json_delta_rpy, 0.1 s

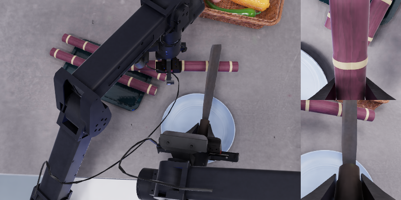R 188 -49 155, 84 -25 -49, -15 -96 24, 26. L 364 33 122, -1 1 -100, 100 4 -1, 28. Camera -13 11 852, 36 9 -93, 5 -100 -7

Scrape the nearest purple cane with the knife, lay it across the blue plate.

{"right": {"position": {"x": -0.5, "y": 12.1, "z": -4.4}, "rotation": {"roll": -0.2, "pitch": 0.3, "yaw": 3.6}, "grip": 0.00}, "left": {"grip": 0.00}}
